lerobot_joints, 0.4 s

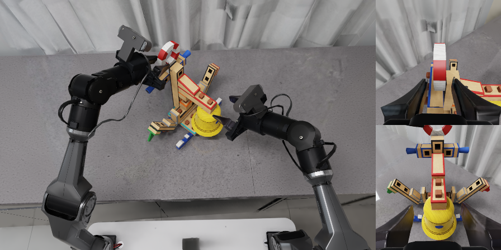R joints 9 74 -74 51 50 -59, 342 -106 243, 59 66 -46, 75 -66 1, 69. L joints -17 102 -126 -23 61 24, 450 70 313, 65 -56 -51, -66 -75 -2, 35. Camera -6 -8 888, 42 1 -91, -2 -100 -2
{"right_j1.pos": 9.4, "right_j2.pos": 74.3, "right_j3.pos": -73.6, "right_j4.pos": 51.4, "right_j5.pos": 49.9, "right_j6.pos": -58.7, "right_grip.pos": 69, "left_j1.pos": -16.6, "left_j2.pos": 101.8, "left_j3.pos": -125.7, "left_j4.pos": -23.4, "left_j5.pos": 61.5, "left_j6.pos": 23.8, "left_grip.pos": 35}

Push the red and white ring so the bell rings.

{"right_j1.pos": 9.4, "right_j2.pos": 74.3, "right_j3.pos": -73.6, "right_j4.pos": 51.4, "right_j5.pos": 49.9, "right_j6.pos": -58.7, "right_grip.pos": 70, "left_j1.pos": -17.0, "left_j2.pos": 102.3, "left_j3.pos": -126.3, "left_j4.pos": -23.2, "left_j5.pos": 61.0, "left_j6.pos": 23.6, "left_grip.pos": 34}
